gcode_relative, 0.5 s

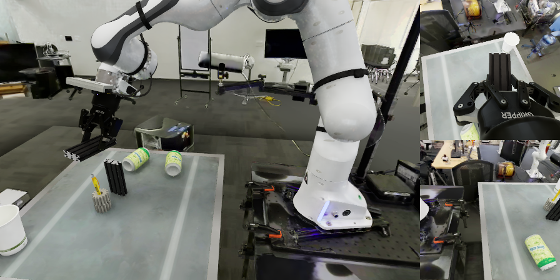R 699 27 230, 20 52 -83, 95 -30 5, 61. Camera 287 593 573, 9 -88 -47, -99 -11 1

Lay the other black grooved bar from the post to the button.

G91 G1 X-0.5 Y0.2 Z-25.0 A0.0 B0.1 C0.3 S20.5
